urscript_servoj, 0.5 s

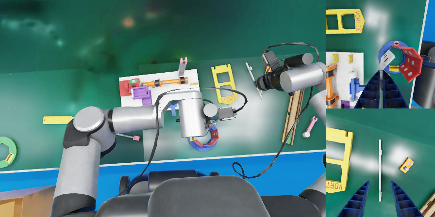R joints -40 -65 51 -71 -77 51 -95, 429 -400 64, 26 7 -96, 29 -96 1, 45. L joints -66 14 -66 -94 57 82 86, 272 -130 147, 2 -27 -96, -99 -13 2, 5. Camera 184 21 1071, 15 -1 -99, -6 -100 0
servoj([-0.6914, -1.1356, 0.8832, -1.2377, -1.3501, 0.8932, -1.6657]) # right
rq_move(143) # right
servoj([-1.1577, 0.2503, -1.1556, -1.6429, 0.9887, 1.4244, 1.4954]) # left
rq_move(243) # left

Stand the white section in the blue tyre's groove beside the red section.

servoj([-0.6914, -1.1338, 0.8839, -1.2361, -1.3501, 0.8925, -1.6657]) # right
rq_move(142) # right
servoj([-1.2083, 0.1817, -1.2267, -1.4920, 1.0259, 1.3335, 1.6157]) # left
rq_move(255) # left
